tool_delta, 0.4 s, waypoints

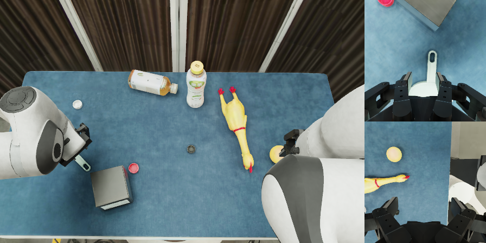R 224 574 113, -1 100 -3, -3 -3 -100, 85. L -323 793 232, 0 100 -3, -66 -3 -75, 40. Camera 873, 0 92 38, 100 0 0

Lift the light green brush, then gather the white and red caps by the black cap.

L489519548503499502500
